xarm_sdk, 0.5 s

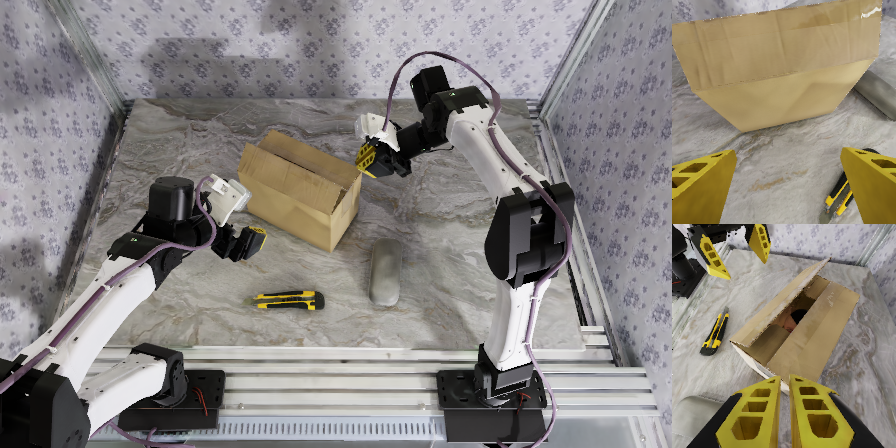R 380 -60 224, -2 80 -60, 99 9 8, 5. L 284 170 172, 59 -52 -62, -66 -75 0, 85. Camera -164 -9 923, 51 0 -86, 0 -100 0
right.set_servo_cartesian([380.3, -59.8, 223.6, 172.2, -52.6, 101.1])
right.set_gripper_position(48)
left.set_servo_cartesian([284.0, 170.4, 172.1, 179.6, -51.9, -41.0])
left.set_gripper_position(776)

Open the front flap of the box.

right.set_servo_cartesian([408.9, 4.0, 193.1, 181.4, -60.4, 100.2])
right.set_gripper_position(39)
left.set_servo_cartesian([311.0, 119.6, 152.2, 179.7, -71.6, -30.1])
left.set_gripper_position(728)
